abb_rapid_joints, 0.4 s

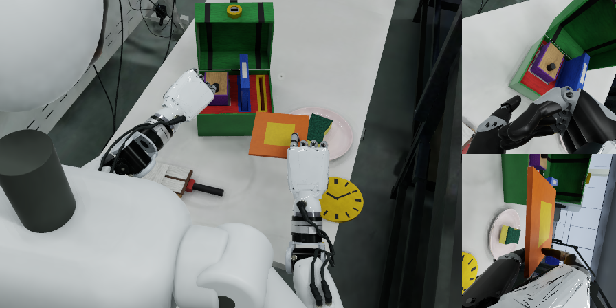R joints 8 -34 17 -105 66 21 -45, 422 -262 173, 95 15 -29, 27 13 95, 7, tips 10 112 189, 8 153 198, -6 116 148, -24 121 145, -43 126 152. L joints -31 4 -48 -107 -122 6 -39, 506 -27 180, 70 -1 -72, 54 -66 53, 46, tips 36 97 188, 39 171 198, 43 120 148, 60 122 142, 74 130 132. Camera -249 -266 938, 62 13 -77, 21 -98 0
T_ROB_R: MoveAbsJ [8.2,-33.7,17.3,-105.1,65.9,21.1,-45.2], vmax, fine, tool0;
T_ROB_R: g_MoveTo 7.1;
T_ROB_R: Set_thumb [9.7,112.2,188.7];
T_ROB_R: Set_index [7.6,152.6,197.7];
T_ROB_R: Set_middle [-6.4,116.2,148.2];
T_ROB_R: Set_ring [-23.9,120.9,145.1];
T_ROB_R: Set_little [-42.5,125.7,151.5];
T_ROB_L: MoveAbsJ [-30.6,4.4,-47.8,-106.9,-121.9,5.8,-38.9], vmax, fine, tool0;
T_ROB_L: g_MoveTo 45.5;
T_ROB_L: Set_thumb [35.9,96.5,188.3];
T_ROB_L: Set_index [39.0,171.3,198.0];
T_ROB_L: Set_middle [43.0,120.0,148.4];
T_ROB_L: Set_ring [60.2,121.6,142.1];
T_ROB_L: Set_little [74.4,130.1,131.7];

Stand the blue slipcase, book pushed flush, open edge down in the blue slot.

T_ROB_R: MoveAbsJ [10.0,-34.6,14.2,-103.2,64.8,17.9,-47.2], vmax, fine, tool0;
T_ROB_R: g_MoveTo 0.0;
T_ROB_L: MoveAbsJ [-43.7,-0.4,-52.8,-95.6,-118.7,-4.5,-45.0], vmax, fine, tool0;
T_ROB_L: g_MoveTo 52.0;
T_ROB_L: Set_thumb [35.9,97.0,188.3];
T_ROB_L: Set_index [39.0,170.8,197.9];
